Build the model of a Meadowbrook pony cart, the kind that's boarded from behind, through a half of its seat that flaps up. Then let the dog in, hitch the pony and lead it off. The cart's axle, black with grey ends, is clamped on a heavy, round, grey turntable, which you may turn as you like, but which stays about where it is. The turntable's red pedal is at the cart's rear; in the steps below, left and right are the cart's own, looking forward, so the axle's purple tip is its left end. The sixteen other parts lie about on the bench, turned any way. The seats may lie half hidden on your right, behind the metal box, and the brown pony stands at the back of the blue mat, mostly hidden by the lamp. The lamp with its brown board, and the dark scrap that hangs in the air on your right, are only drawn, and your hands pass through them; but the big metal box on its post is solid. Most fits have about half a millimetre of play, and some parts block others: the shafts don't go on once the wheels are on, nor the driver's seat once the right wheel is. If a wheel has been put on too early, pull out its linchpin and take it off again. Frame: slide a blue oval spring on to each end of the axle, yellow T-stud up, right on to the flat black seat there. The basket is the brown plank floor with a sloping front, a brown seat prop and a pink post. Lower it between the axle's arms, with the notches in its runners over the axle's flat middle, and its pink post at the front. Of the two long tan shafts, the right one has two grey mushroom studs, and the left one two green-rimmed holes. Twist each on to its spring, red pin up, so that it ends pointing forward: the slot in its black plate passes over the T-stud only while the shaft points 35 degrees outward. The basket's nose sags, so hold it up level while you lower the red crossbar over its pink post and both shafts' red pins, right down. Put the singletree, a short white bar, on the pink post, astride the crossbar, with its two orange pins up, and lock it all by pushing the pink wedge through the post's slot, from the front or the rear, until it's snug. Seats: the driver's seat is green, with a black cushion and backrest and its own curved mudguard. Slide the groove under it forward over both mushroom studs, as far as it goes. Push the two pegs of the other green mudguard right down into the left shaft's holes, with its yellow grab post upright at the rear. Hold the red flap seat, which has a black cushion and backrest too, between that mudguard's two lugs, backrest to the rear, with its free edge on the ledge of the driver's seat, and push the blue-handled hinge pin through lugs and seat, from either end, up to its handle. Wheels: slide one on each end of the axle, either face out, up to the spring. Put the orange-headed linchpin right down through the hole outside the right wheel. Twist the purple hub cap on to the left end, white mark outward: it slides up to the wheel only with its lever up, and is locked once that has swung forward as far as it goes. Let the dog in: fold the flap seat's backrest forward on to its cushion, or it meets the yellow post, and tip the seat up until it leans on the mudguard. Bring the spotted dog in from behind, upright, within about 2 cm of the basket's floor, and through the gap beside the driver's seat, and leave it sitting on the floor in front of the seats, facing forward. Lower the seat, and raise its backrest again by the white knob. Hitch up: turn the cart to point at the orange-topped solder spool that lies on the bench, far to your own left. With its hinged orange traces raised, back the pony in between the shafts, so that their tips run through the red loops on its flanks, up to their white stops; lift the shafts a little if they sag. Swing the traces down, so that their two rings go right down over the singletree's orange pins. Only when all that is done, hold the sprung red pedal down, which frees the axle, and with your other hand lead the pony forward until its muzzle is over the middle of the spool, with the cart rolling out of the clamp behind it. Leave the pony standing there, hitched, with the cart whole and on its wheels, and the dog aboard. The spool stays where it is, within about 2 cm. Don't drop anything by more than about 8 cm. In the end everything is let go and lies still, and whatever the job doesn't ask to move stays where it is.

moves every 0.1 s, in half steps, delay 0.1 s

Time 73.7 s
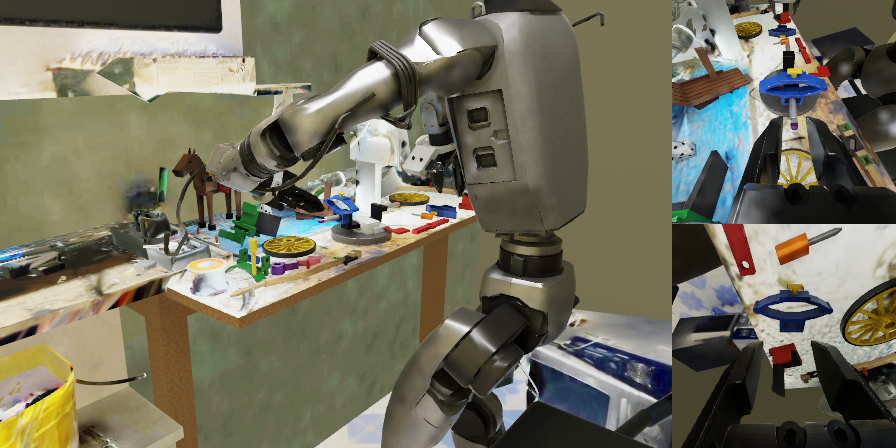C517 R560566515523596516438501579044e574496521 L495559467572549550557501418021e494519416

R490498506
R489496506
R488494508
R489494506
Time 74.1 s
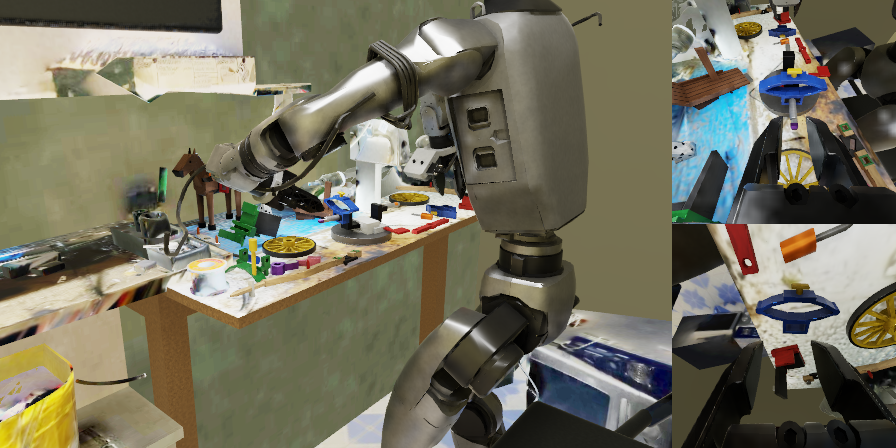C517 R560566515524596516439502579044e573497521 L495559467572549550557501418021e494519416

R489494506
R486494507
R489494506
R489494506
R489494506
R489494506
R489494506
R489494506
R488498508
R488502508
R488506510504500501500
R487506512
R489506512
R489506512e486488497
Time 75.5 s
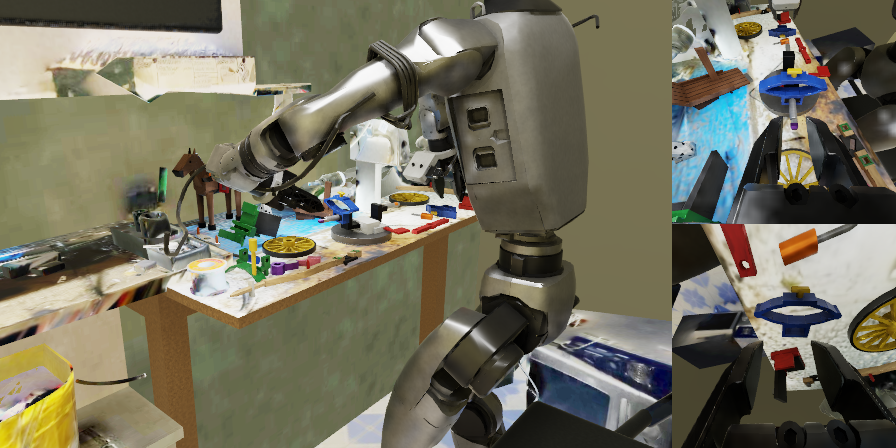C517 R560568515525595516439502579044e572497520 L495559467572549550557501418021e494519416

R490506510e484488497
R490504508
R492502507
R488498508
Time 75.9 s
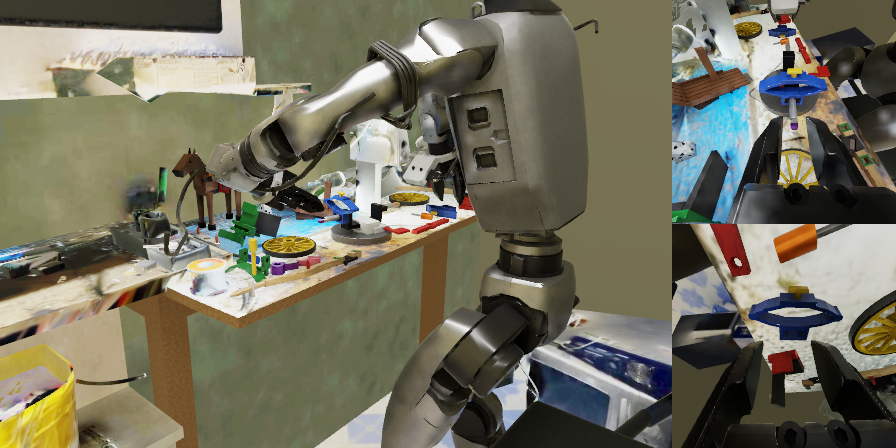C517 R560570516525595517439502579044e571497520 L495559467572549550557501418021e494519416

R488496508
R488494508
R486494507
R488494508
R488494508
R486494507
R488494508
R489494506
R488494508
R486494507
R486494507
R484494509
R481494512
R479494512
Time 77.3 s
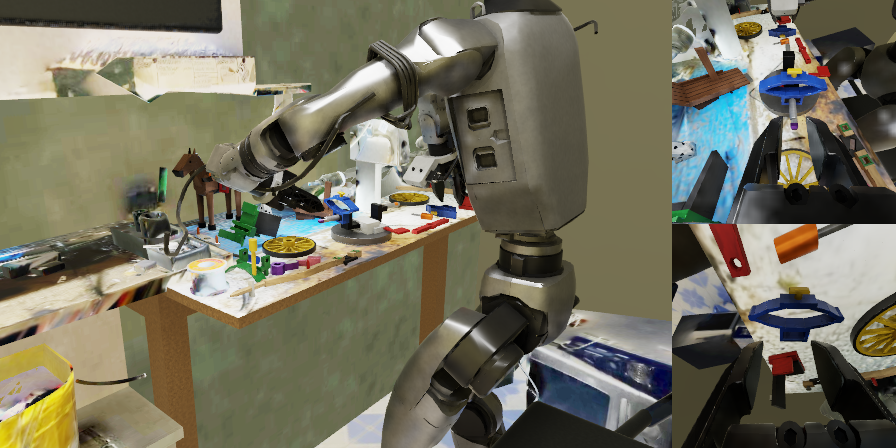C517 R560570516525595516439503579044e571497520 L495559467572549550557501418021e494519416

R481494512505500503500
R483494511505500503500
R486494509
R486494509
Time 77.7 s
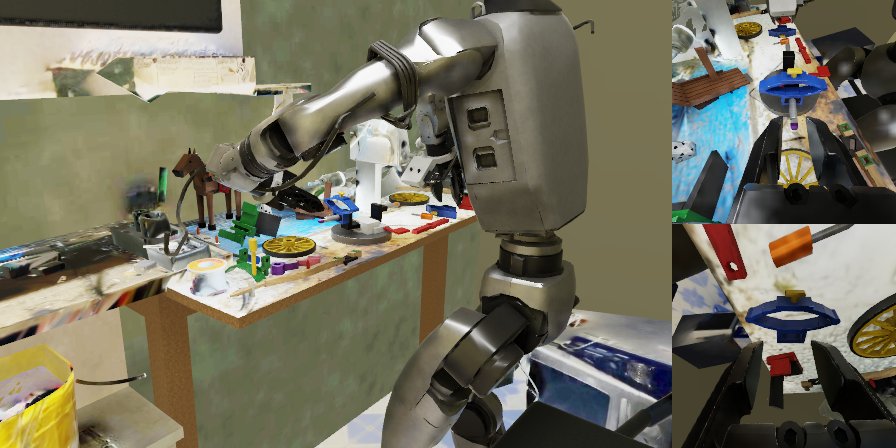C517 R560570516526595516439503579044e570497520 L495559467572549550557501418021e494519416

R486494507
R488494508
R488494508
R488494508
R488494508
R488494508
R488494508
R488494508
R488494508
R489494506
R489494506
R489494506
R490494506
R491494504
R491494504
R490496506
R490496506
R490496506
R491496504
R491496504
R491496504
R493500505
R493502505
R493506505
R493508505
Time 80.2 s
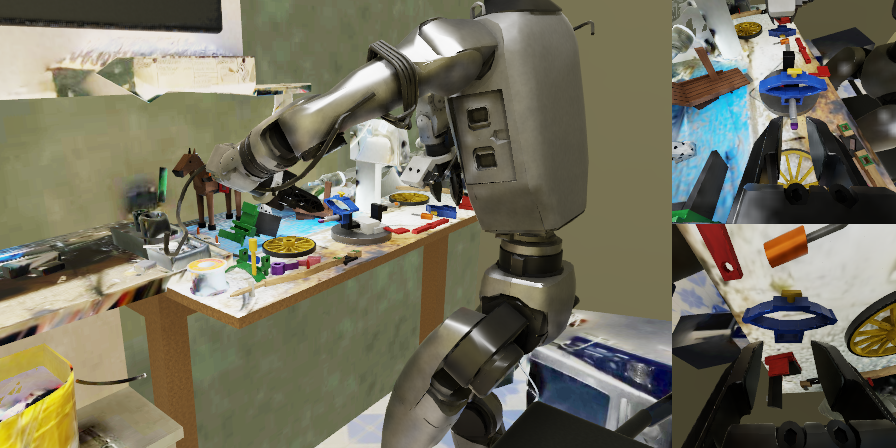C517 R559570516525595517439502579044e570497520 L495559467572549550557501418022e494519416

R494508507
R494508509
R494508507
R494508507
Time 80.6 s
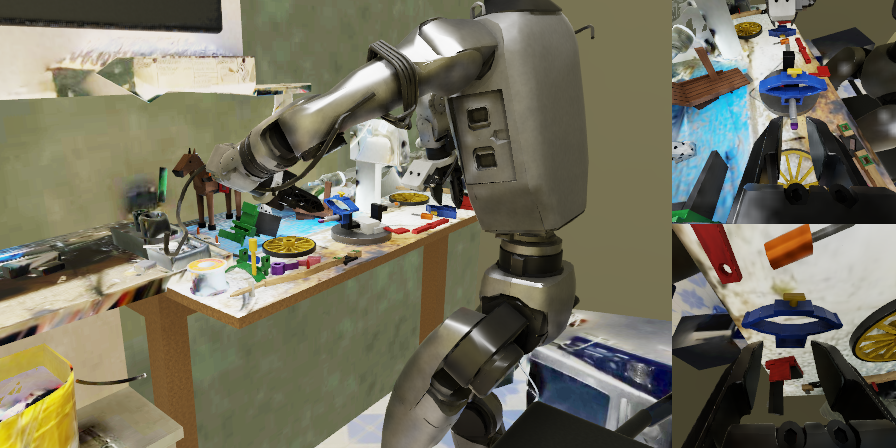C517 R560572516525595516439502580044e570498520 L495559467572549550557501418022e494519416

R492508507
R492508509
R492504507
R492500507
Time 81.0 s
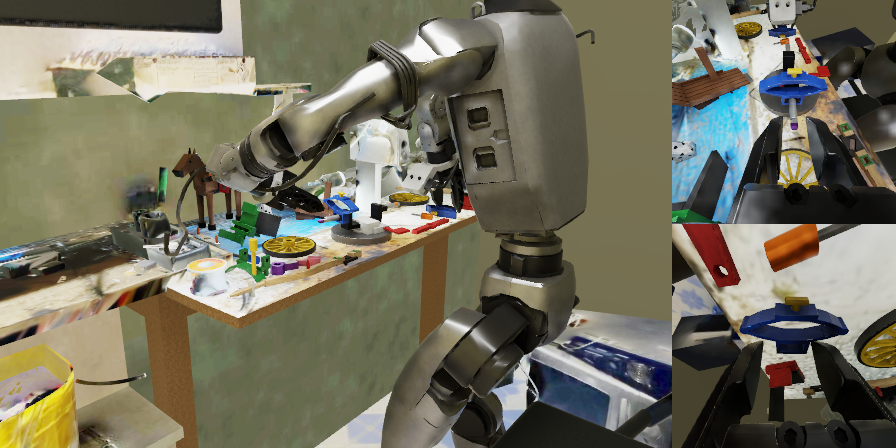C517 R560574517525595517440502580044e570499520 L495559467572549550557501418022e494519416

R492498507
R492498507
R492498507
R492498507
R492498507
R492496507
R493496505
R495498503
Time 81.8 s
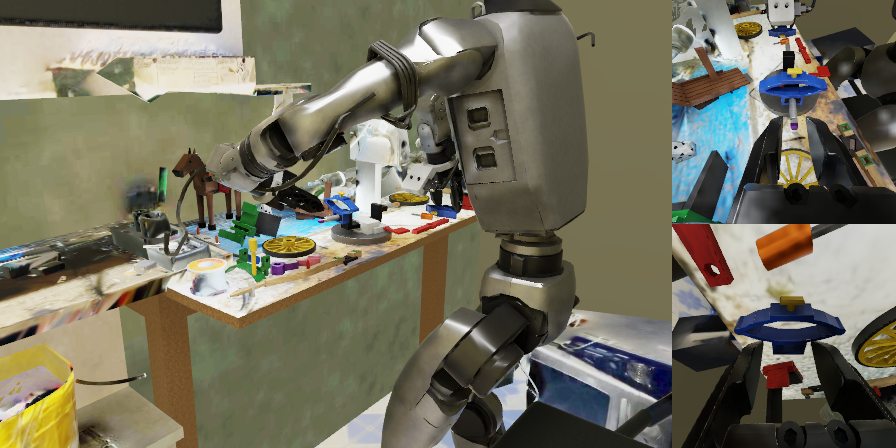C517 R560574517525595518439501579044e570499520 L495559467572549550557501418022e494519416

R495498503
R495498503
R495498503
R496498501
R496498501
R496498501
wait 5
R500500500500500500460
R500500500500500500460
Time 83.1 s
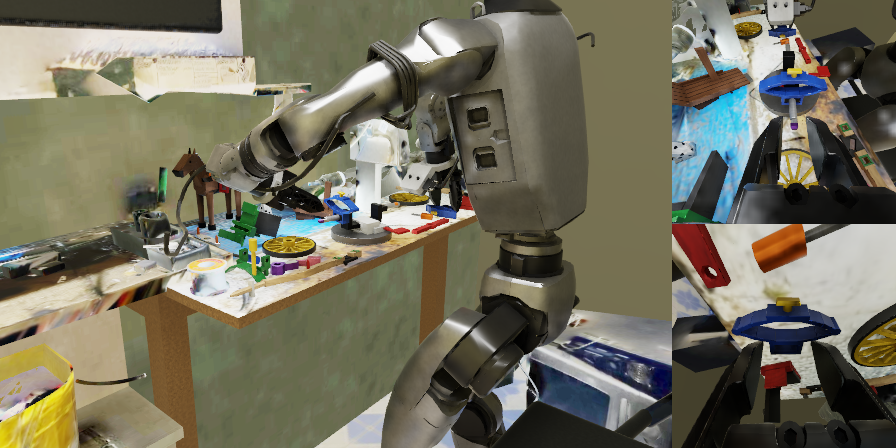C517 R559574518524595518439501579037e570499520 L495559467572549550557501418022e494519416

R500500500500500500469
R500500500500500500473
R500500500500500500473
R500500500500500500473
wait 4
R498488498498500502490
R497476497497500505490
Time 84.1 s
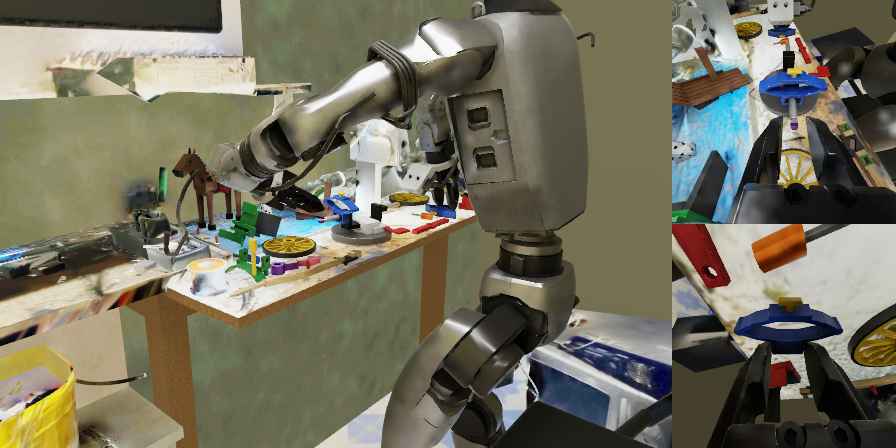C517 R559573518524595518439500579027e570498520 L495559467572549550557501418022e494519416

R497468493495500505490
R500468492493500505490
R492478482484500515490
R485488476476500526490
